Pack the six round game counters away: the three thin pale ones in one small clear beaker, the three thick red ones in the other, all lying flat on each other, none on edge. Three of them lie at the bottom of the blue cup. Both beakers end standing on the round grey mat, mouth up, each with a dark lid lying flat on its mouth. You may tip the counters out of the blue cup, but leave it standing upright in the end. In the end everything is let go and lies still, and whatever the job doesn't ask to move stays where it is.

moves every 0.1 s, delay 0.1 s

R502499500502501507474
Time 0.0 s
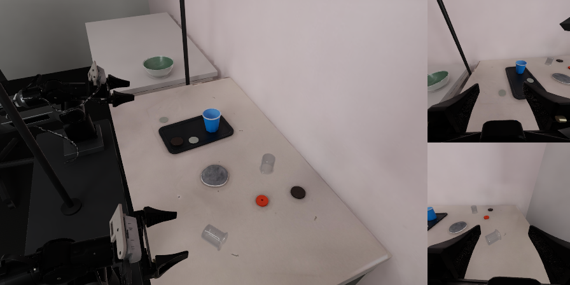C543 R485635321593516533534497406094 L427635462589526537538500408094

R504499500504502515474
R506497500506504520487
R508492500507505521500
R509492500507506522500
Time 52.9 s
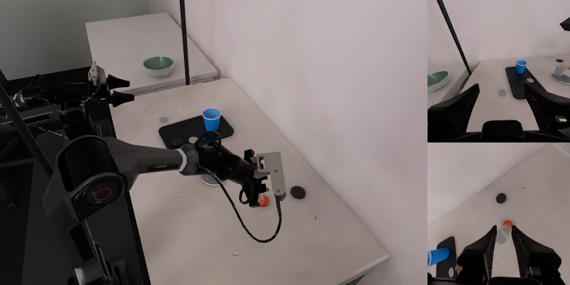C543 R536647364556576533504537407031 L427635462589526537538500408094

R500504496496498499500
R500504496496498500500
R500504496495498500500
R499505495495498500500
R499505495495498500500
R499505495495498500500
R499505495495498500500
R499505495495498500500
R499505495495498500500
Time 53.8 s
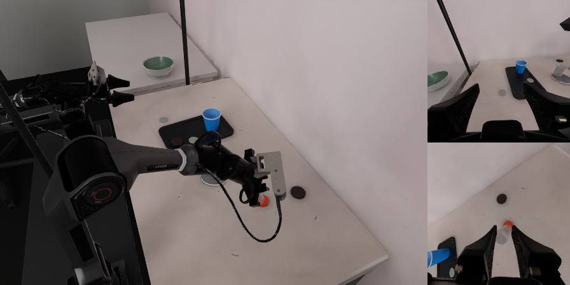C543 R537647364556576533504537407031 L427635462589526537538500408094

R499505496496498500500
R499504497497499500500
R499504498
R499504498
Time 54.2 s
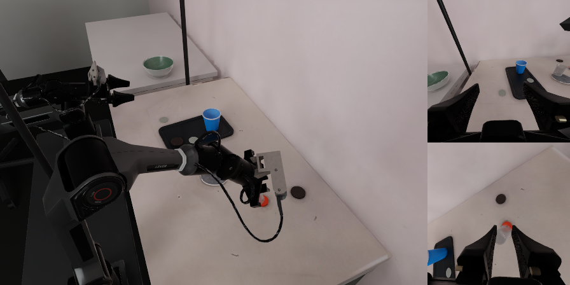C543 R537647363557576532506535406031 L427635462589526537538500408094

R499504498
R498504499
R498504499
R498504499
R498504499
R501501494496496498538
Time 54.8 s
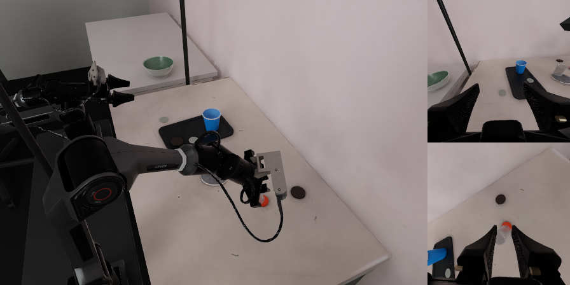C543 R537647363557576531506535406031 L427635462589526537538500408094

R504497490493494494538
R508498487490491490523
R510499486490489487505
R511500486490488485500
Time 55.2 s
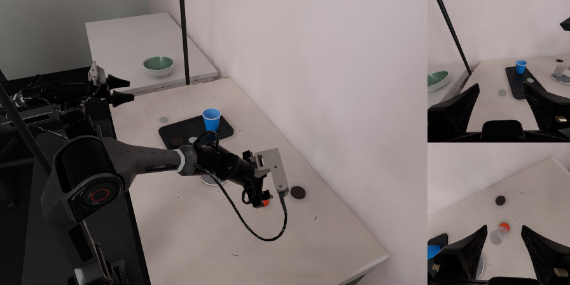C543 R538646361559574531515528405068 L427635462589526537538500408094

R510500488490487485500
R507499491490486485500
R505498493491485485500
R503499495491485486500
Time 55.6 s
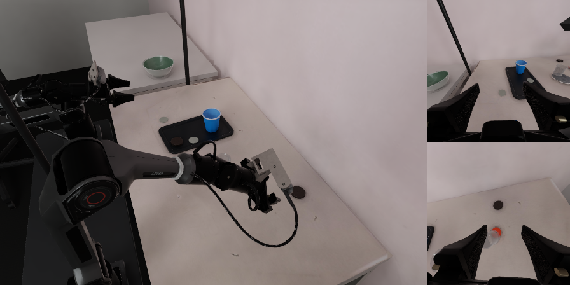C543 R541646358566568533532514406068 L427635462589526537538500408094

R501501496491484487500
R498502497492484487500
R496502498492484488500
R494503500493483489500
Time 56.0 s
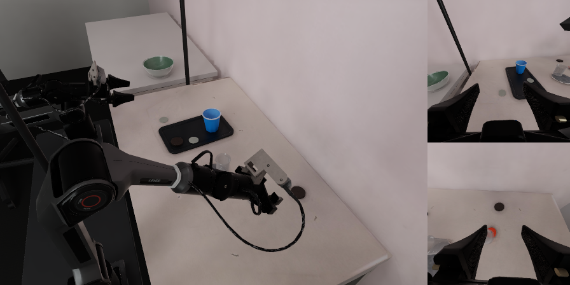C543 R541646358568562539550499413068 L427635462589526537538500408094

R492503501493483489500
R489505502494482490500
R486506503495483491500
R483506504495482492500
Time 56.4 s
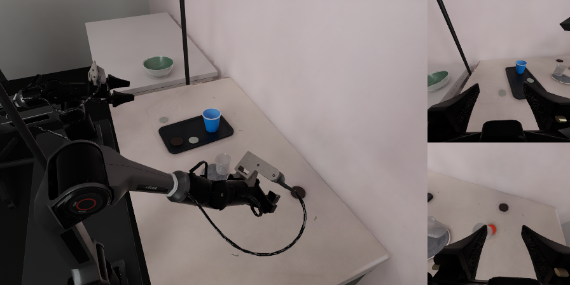C543 R537647359566557549567485428068 L427635462589526537538500408094

R481507504496482493500
R479509505496482493500
R479510505497483494500
R484508503498488496500
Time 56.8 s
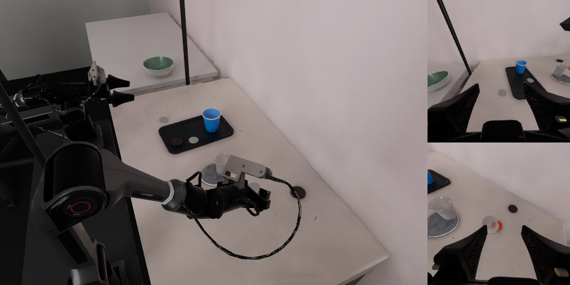C543 R531649361559555559579475444068 L427635462589526537538500408094

R492510503500493498500
R498512503501497500500
R501514503
R502517502502501503500
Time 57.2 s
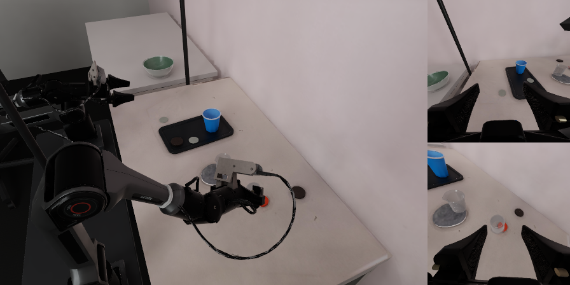C543 R528650363555553564584469454068 L427635462589526537538500408094

R502517502502501503500
R502516502502501503500
R502515502502501502500
R502513502502501502500
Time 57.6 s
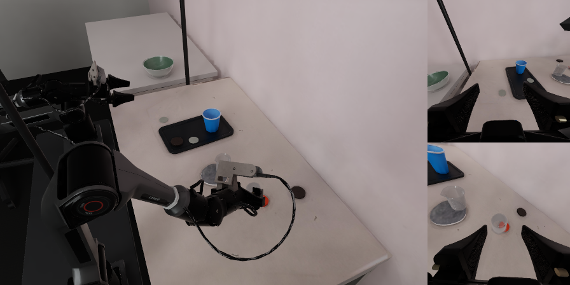C543 R528653364553554565584469457068 L427635462589526537538500408094

R502510500502502503500
R501508499502503503500
R501506499503503503500
R501506499503503503500
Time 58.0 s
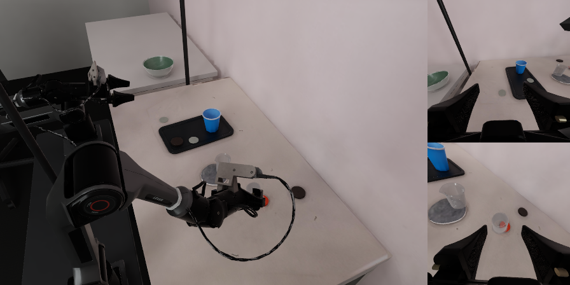C543 R528655365553554565585468458068 L427635462589526537538500408094

R501507499503503503500
R501507499503503503500
R501507499502503503500
R501507499502503504500
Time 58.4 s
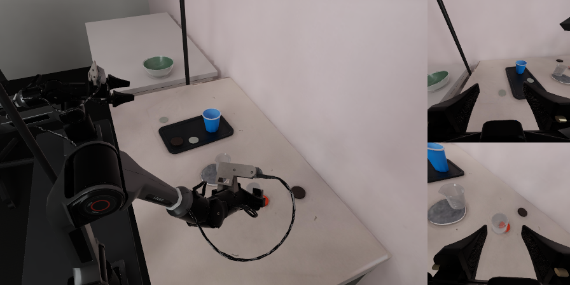C543 R529655365553553566585468457068 L427635462589526537538500408094

R500507499502503504500
R500507499502503503500
R500507499502502503500
R500507499502502503500
R500507499502503504500
R500507499502502503500
R500507499502502503500
R500507499502502503500
R500507499502502503500
R500507499502502503500
R500507499502502503500
R500507499502502503500
R500506499502502503500
R501503499501502502500
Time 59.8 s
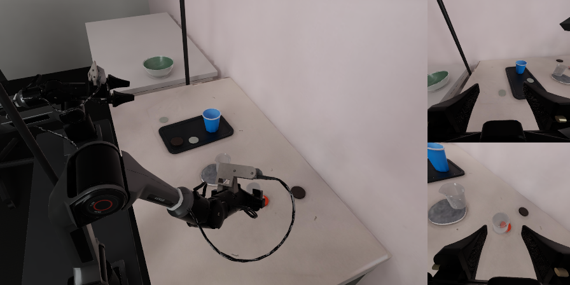C543 R528656365553554566585470457068 L427635462589526537538500408094

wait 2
R501500498
R501500499
R500500500500500500500
hold
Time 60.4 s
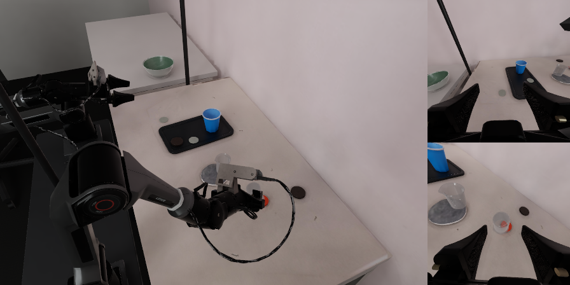C543 R528656365553554566585470456068 L427635462589526537538500408094

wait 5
R503507507
R506513512501500500500
R508513513
R510508514
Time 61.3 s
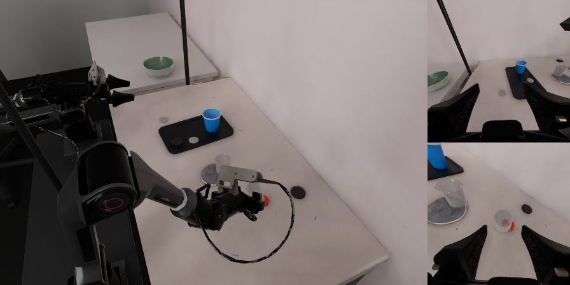C543 R528660366552555565585472456068 L427635462589526537538500408094

R511503514502500497500
R510501514502500497500
R508498511502500497500
R507497509502499497500
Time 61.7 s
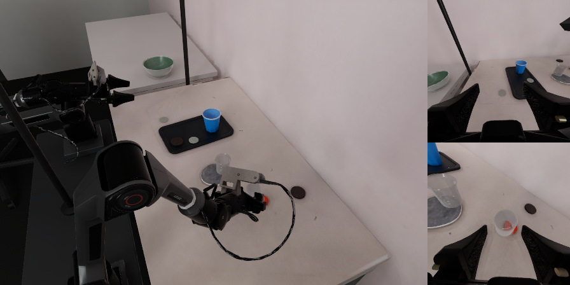C543 R531664369552555565585473455068 L427635462589526537538500408094

R507497509501499497500
R508497510501499497500
R508497511502499497500
R507497510502499497500
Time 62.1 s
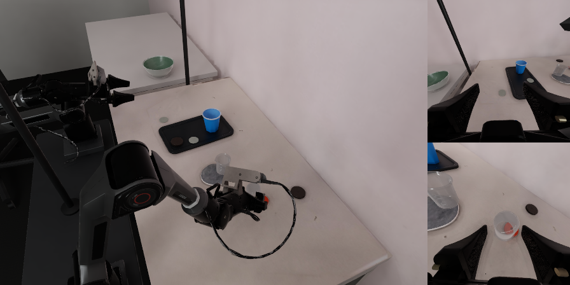C543 R532666371552555565585472455068 L427635462589526537538500408094

R506495509502499497500
R504493507502499497500
R504491506501499497500
R503491506501499497500
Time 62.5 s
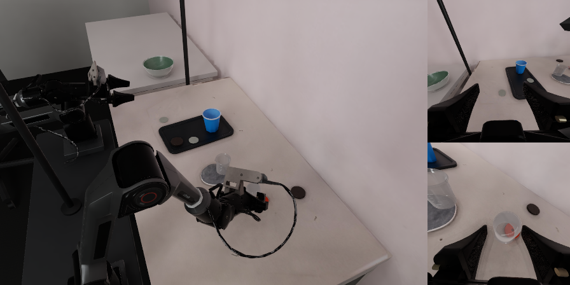C543 R533667371552555565585473455068 L427635462589526537538500408094

R503491506501499497462
R503491505501499497462
R504492504501499497477
R503492504501499498487
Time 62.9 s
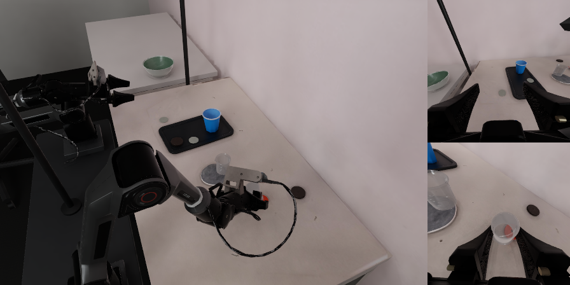C543 R533667372552555565585472455044 L427635462589526537538500408094

R503492504501499498487
R503492504501499497487
R503492504501499497490
R503492504501499497490
R503492504
R503492504
R503492504
R503492504
R503492504
R502493503
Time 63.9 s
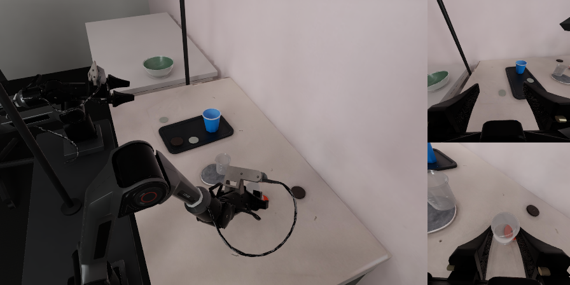C543 R533667372553555565585472455044 L427635462589526537538500408094

R501495502
R501495502
R501495502
R501495502
R501495502
R501496502
R501496501
R501496501
R501497501
R501497501
R501497501
R501497500
R500497500
R500497500
R501497500
R501497500
R500497500
R500480499499500499490
R499462498497500499490
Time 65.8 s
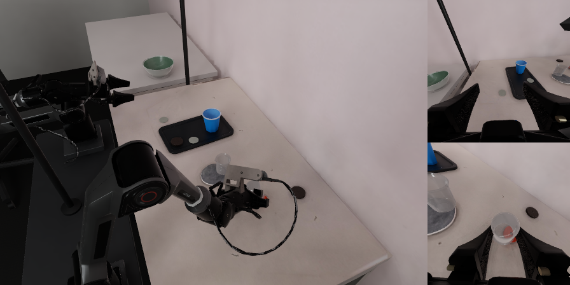C543 R534665373553554565584471455044 L427635462589526537538500408094

R495466495491499497490
R491478492485498496490
R487494487479497495490
R486502484477498495490
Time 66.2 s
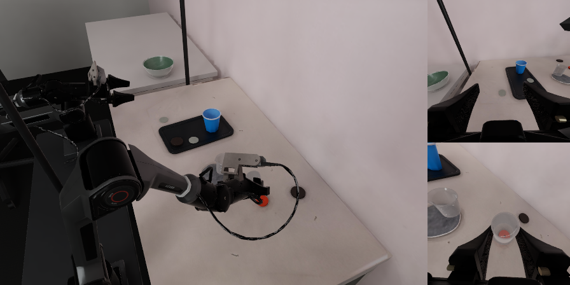C543 R532655372554557562584464460044 L427635462589526537538500408094

R485504481476497495490
R483507479475497495490
R482508475475498497490
R481508473474497497490
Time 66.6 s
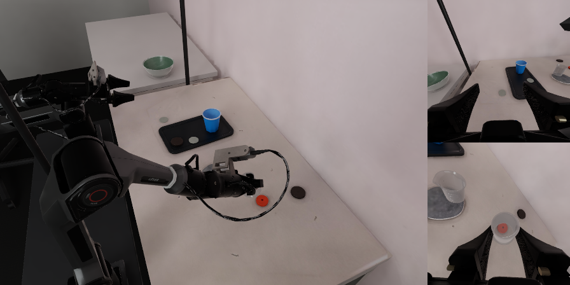C543 R528653369556565551583450473044 L427635462589526537538500408094

R481509470474497497490
R481509468473497498490
R480510467473497500490
R479510465473497501490
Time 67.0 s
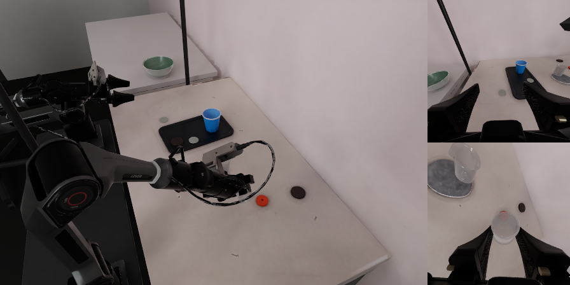C543 R522652364557573538580441492044 L427635462589526537538500408094

R477511463472497502490
R476512461471496502490
R476512459469496503490
R476511457469496504490
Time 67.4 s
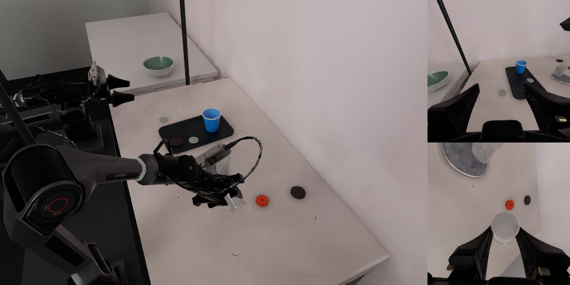C543 R515652357556579524580441510044 L427635462589526537538500408094

R476511455468496505490
R475511454467496506490
R475510452467495506490
R475508451466495507490
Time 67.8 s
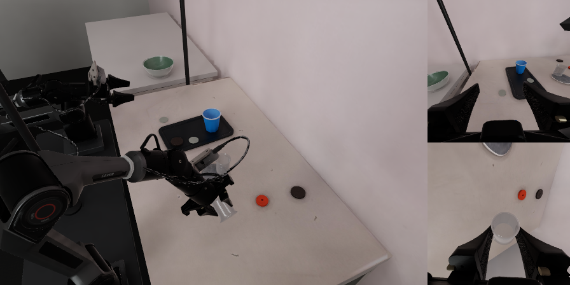C543 R507652348552585506580449532044 L427635462589526537538500408094

R475507450466496508490
R475506450465496508490
R476505450465496509490
R478503450465496509490
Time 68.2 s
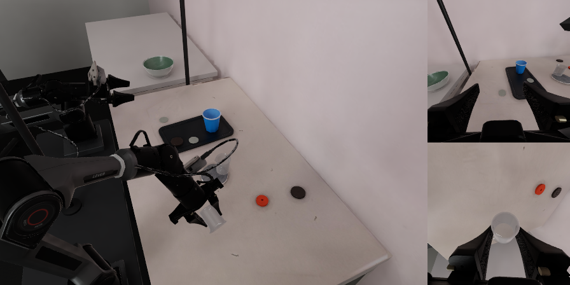C543 R501651341547588493579461547044 L427635462589526537538500408094

R483503456470498508490
R485503458471499507490
R486502459472499507490
R487501459471500507490
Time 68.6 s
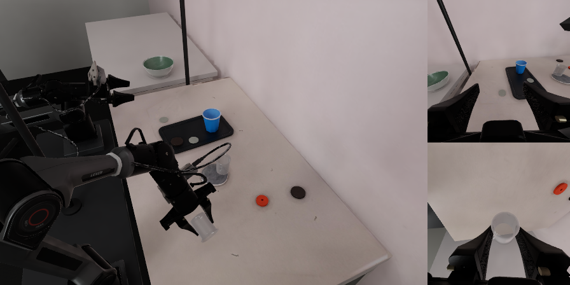C543 R496651336543588480578475557044 L427635462589526537538500408094

R490502463475500506490
R493505466476502505490
R494508469477502504490
R494510469477503504490
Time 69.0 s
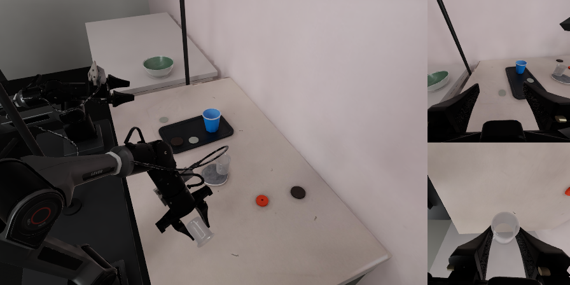C543 R494652333539588473578484560044 L427635462589526537538500408094

R495510468477503503490
R495510467476504503490
R495509466476504503490
R496505466477503502490
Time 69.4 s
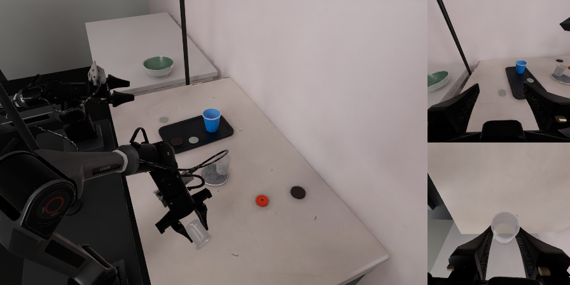C543 R493655333537588469579488560044 L427635462589526537538500408094

R497501466478502501490
R498499466479502501490
R498499466480502501490
R498499466480502501490
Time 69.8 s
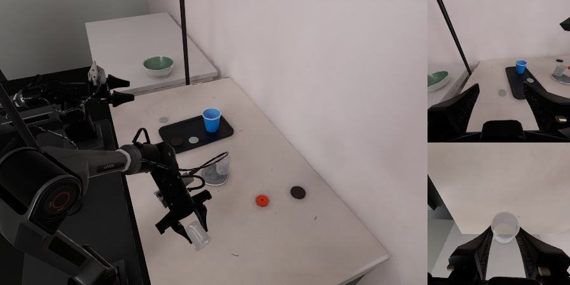C543 R493656333536587468579489560044 L427635462589526537538500408094

R498499466480502501490
R498499467480502501490
R498499467480502501490
R498499467480502501490
R498499467480502501490
R498499467480502501490
R498497470482502501490
R497495476486503500490
R497495482490503500490
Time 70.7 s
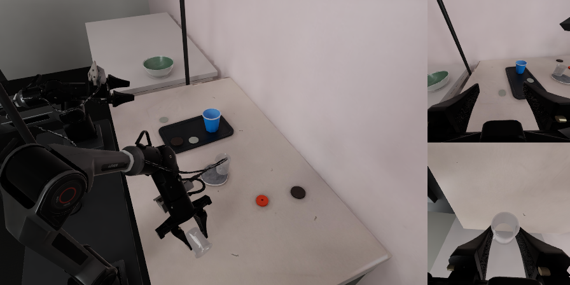C543 R493657329536584460579495562044 L427635462589526537538500408094

R497496484492503500490
R497496485492503501490
R497496485492502501490
R497495486492502501490
R497495486493502501490
R497495486493503500490
R497495486493503500490
R497495486493503500490
R497495486492502501490
R497495486492502501490
R497495486493502501490
R496500481491503501490
R496506476489504501490
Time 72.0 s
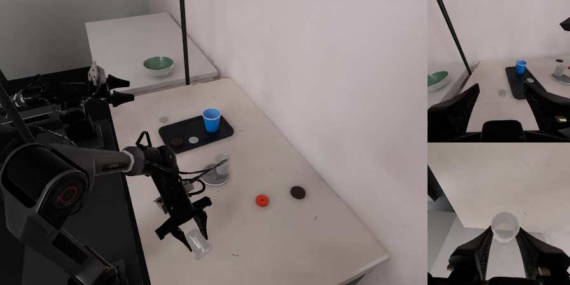C543 R493657328536583459579496561044 L427635462589526537538500408094

R495509473488504502490
R496510473488505501490
R497509477490504501490
R498508481491504500490
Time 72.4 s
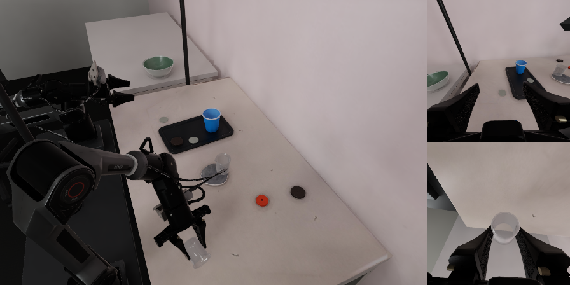C543 R492661324535581453579501561044 L427635462589526537538500408094

R498507484492503500490
R498506485493503500490
R497506485493503500490
R497505484493503500490
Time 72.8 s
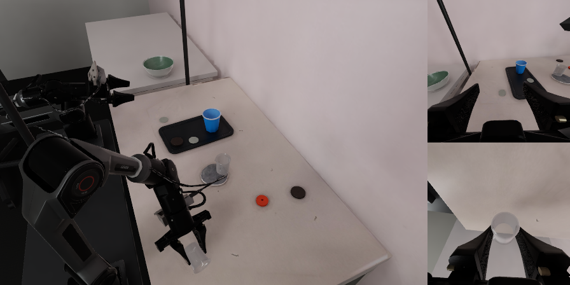C543 R492666323535581453580501560044 L427635462589526537538500408094

R497502484492503500490
R497501485492503500490
R496502486492503500490
R495503487493503500490
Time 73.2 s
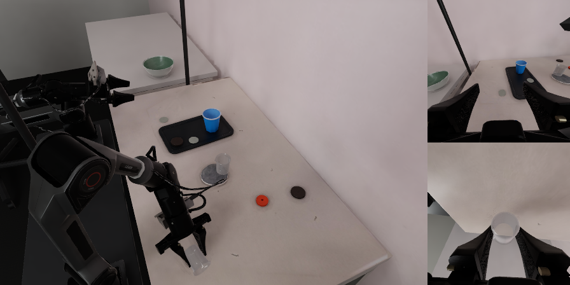C543 R492669323534581452580502560044 L427635462589526537538500408094

R495501487493503500490
R496497486493503500490
R496497486492502501490
R496497486492502501490
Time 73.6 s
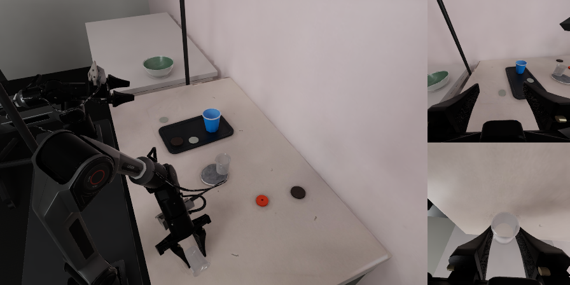C543 R492669323534581452581501559044 L427635462589526537538500408094

R496497486492502501490
R496497486492502501490
R496497486492502501490
R496497486493502501490
R496497486493502501490
R498497488494501501519
R499497491494501500519
R499496491494501500513
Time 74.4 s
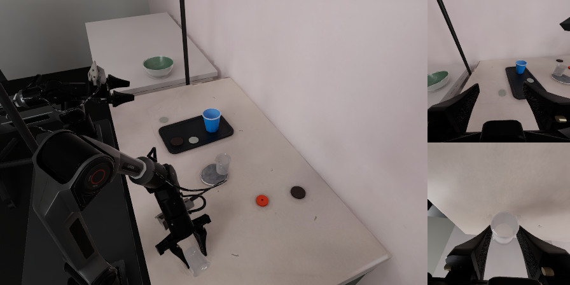C543 R492670324535581452580501560055 L427635462589526537538500408094

R498495489493502500500
R491478499496502500500
R485461511499502499500
R484461508502508499507
